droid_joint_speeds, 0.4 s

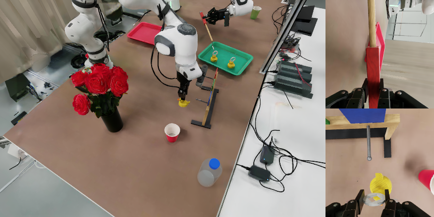R joints 3 22 -9 -108 2 134 -15, 642 -582 162, 6 -3 -100, 17 -98 4, 38. L joints -5 53 -11 -80 -37 71 49, 429 231 136, -84 -48 -23, -16 -19 97, 21. Camera 860 -1144 865, -31 50 -81, 87 50 -3

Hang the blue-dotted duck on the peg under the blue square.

[0.00, 0.13, 0.02, 0.19, 0.00, -0.07, 0.03, 1.00, 0.00, 0.00, 0.00, 0.00, 0.00, 0.00, 0.00, 1.00]
